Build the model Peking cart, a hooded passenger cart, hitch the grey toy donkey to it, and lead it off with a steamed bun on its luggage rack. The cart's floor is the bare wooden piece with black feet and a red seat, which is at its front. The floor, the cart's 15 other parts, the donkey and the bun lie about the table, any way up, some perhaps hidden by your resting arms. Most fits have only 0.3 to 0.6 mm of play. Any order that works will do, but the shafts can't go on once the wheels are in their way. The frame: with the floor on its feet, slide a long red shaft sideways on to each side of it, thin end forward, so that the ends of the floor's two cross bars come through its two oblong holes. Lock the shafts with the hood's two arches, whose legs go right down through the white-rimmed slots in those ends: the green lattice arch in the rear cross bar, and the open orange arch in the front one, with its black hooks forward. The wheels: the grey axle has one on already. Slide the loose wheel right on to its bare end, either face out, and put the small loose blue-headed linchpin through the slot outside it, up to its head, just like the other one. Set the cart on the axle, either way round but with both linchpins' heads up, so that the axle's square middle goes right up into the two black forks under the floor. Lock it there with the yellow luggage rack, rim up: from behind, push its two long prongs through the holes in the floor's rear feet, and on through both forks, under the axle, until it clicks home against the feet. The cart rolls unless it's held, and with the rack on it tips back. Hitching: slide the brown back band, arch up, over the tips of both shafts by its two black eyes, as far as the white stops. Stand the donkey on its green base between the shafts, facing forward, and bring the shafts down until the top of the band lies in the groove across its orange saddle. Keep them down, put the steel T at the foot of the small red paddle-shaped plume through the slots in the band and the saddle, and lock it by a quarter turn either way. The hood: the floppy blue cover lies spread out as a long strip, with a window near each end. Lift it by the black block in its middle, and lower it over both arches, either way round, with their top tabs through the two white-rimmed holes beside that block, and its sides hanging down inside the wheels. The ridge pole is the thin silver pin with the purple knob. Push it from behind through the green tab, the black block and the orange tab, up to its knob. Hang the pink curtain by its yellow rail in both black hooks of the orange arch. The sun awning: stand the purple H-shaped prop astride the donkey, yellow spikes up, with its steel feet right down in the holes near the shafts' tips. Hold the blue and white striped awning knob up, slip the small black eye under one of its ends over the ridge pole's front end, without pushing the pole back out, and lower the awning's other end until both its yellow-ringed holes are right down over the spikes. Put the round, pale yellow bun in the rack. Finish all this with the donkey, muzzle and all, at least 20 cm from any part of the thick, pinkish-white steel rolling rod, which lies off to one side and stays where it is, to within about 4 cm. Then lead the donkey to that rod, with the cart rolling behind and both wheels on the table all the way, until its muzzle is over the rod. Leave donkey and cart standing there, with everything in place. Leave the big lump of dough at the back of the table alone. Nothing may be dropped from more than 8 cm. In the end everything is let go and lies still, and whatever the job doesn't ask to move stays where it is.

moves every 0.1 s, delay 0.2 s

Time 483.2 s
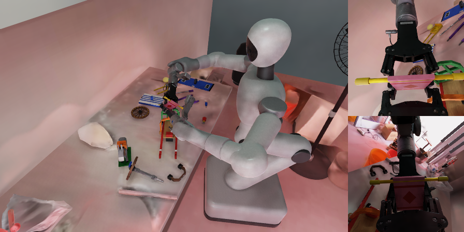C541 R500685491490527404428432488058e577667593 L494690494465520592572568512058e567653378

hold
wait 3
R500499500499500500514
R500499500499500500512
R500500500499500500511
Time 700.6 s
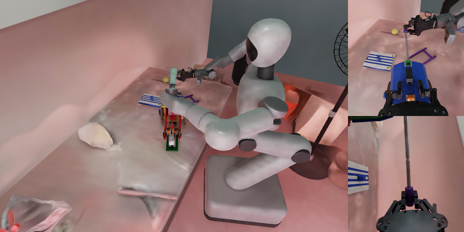C541 R506697588403499477501400501015e637651614 L505686523504551586600500495034e548644403

L501511514
L502510513
L500508510
L499507510
L501507511
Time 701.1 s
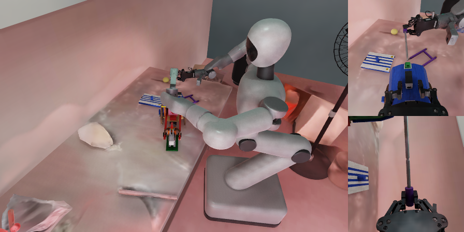C541 R506697588403499477501400501015e637651614 L506689527504551586600500495034e547645405

L500506509
L500504505
L499504504
L499505505
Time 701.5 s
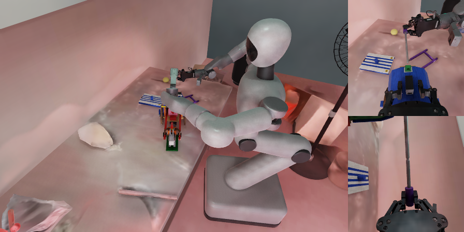C541 R506697588403499477501400501015e637651614 L506691530505551586600500495034e546646408

L500504505
L500504504
L499504505
L500504504
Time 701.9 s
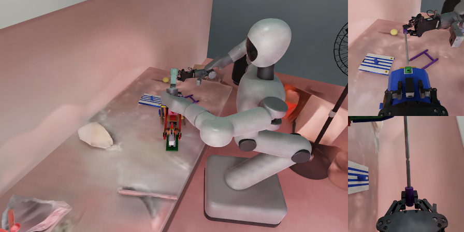C541 R506697588403499477501400501015e637651614 L506692532505551586600500495034e545647409

L500502502
hold
L500501500500500500466
L500501500500500500466
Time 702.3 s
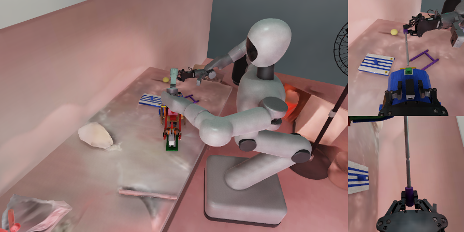C541 R506697588403499477501400501015e637651614 L506693533504551586600500495034e545647410

L500501500500500500478
L500501500499500500485
L500501500499500500485
L500501500500500500485e500504500
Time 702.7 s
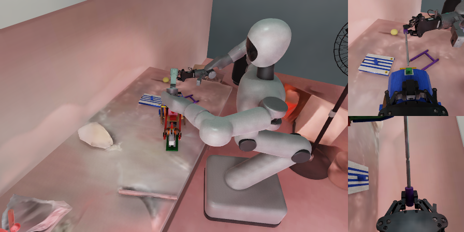C541 R506697588403499477501400501015e637651614 L506693533504551586600500495016e545647410

Le500504500
hold
hold
hold
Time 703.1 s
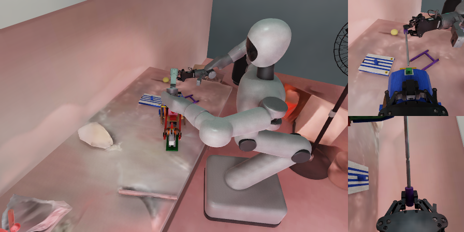C541 R506697588403499477501400501015e637651614 L506693533504551586600500495016e545648410

R500500498
R501500496501501500490
R501500495
R501500495
R500500496
R500500496
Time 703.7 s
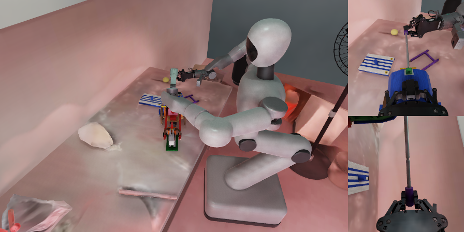C541 R506697587402499478501400500015e637651614 L506693533504551586600500495016e545648410

R500499496
R500499496
R500499492
R499500488
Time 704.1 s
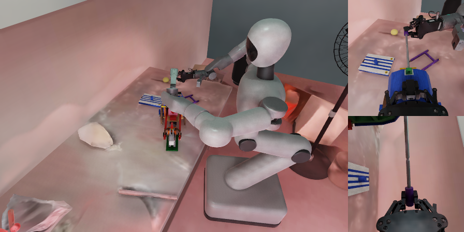C541 R506697585402499478501400500015e636651614 L506693533504551586600500495016e545648410

R499500486
R500500485
R500500486
R500500486
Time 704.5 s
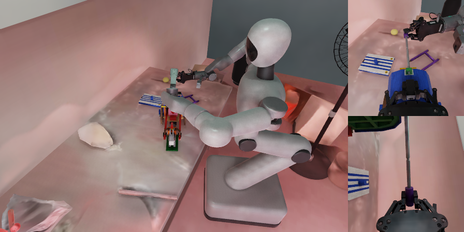C541 R506697581402499478501400500015e634651615 L506693533504551586600500495016e545648410

R500500486
R500500486
R500500486
R500500486
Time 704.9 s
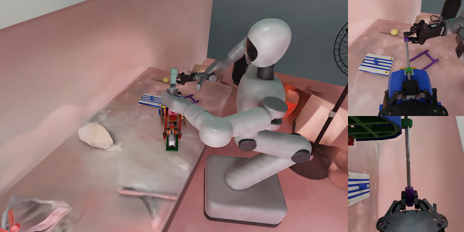C541 R506697576402499478501400500015e632651615 L506693533504551586600500495016e545648410

R500500486
R500500486
R500500486
R500500486
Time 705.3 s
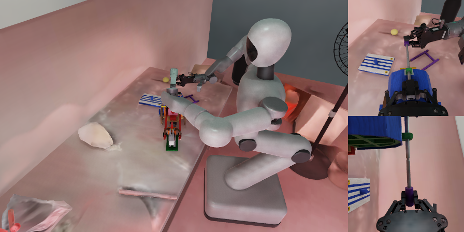C541 R505697570402499478501400500015e630651615 L506693533504551586600500495016e545648410

R500500486
R500500486
R500500486
R500500486
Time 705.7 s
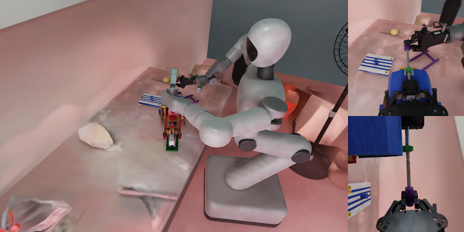C541 R505697565402499478501400500015e626651615 L506693533504551586600500495016e545648410

R500500486e495504500
R501500486e495505500
R501501486
R500501484
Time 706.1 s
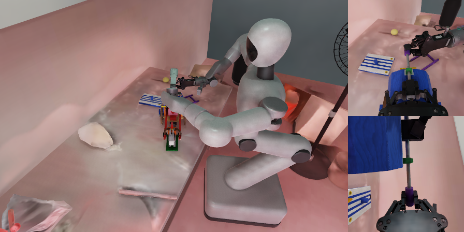C541 R505697561402499479501400500015e623652615 L506693533504551586600500495016e545648410

R500501484
R501501483
R501500485
R500500488
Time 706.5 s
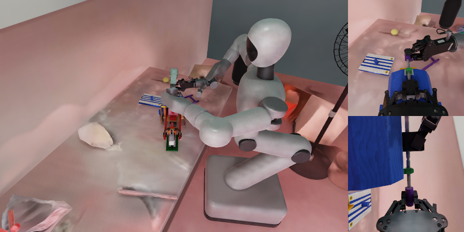C541 R505697555402499479501400500015e620652615 L506693533504551586600500495016e545648410

R500500490
R501500493
R501500494
R500500493
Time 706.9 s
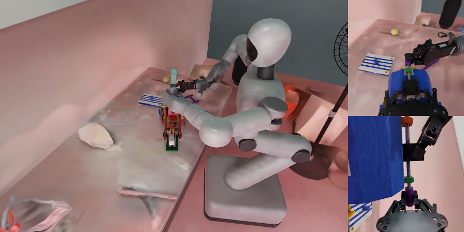C541 R505697552402499478501400500015e617653615 L506693533504551586600500495016e545648410

R500500491
R500500492
R501500495
R501501497
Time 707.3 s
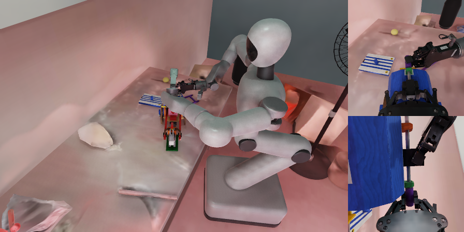C541 R504697550402499478501400500015e615653614 L506693533504551586600500495016e545648410

R501501498
R501500498
R500500498
R500500498
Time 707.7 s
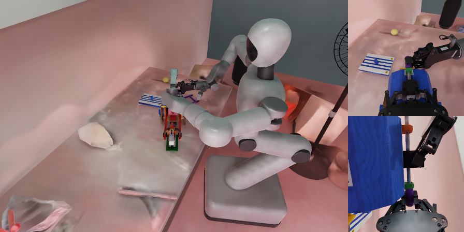C541 R505697550402499479501400500015e615653614 L506693533504551586600500495016e545648410

R501500498
R501500498
R501500498
R500500498
R500500498
R501500498
R501500498
R500500498499499499514 L501500501500500500514
R500500498499499499509 L500500501500500500509
R500500498500500500507 L501500501500500500507
L499495501
L498495501
L498494500
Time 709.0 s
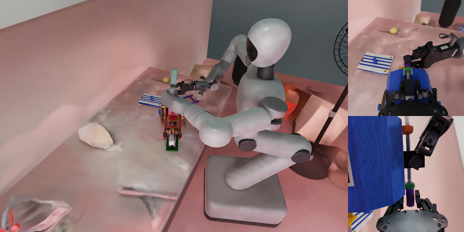C541 R505697549402500478500400500024e615653614 L507695533505552586600499495024e545648410

R501499503 L498493499
R502500504 L498492497
R504500507 L498490494
R505500508 L497489493
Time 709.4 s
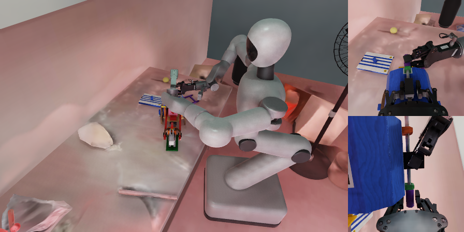C541 R505697549402499478500400500024e616653614 L507694533505552585600499495024e545648409

R506500511 L497487491
R506499511 L498487490
R505499510 L498488492
R504499508 L498489494
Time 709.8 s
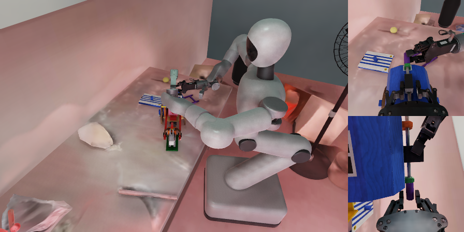C541 R507697553402500478500400500024e620653615 L506693529505552585600499495024e546647407

R504499507 L498489495
R503500507 L497489494
R503500506 L497489495
R503499507 L498489495
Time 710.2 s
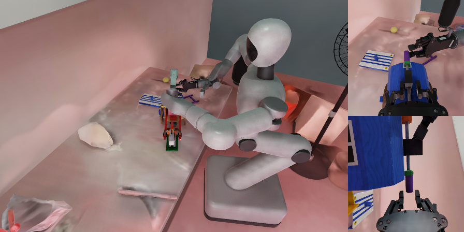C541 R509697555402499478500400501024e624652615 L506691526505552585600499495024e547646405

R503499506 L498489496
R501499504 L498491498
L498492500
L498492500
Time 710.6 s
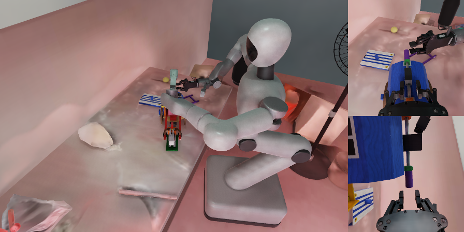C541 R510697557402500478500400500024e626652615 L506690525505552585600499495024e548646403

L498492500
L498492501
L498492501
L498492501
L498492501
L498492501
L499495501
L499497500
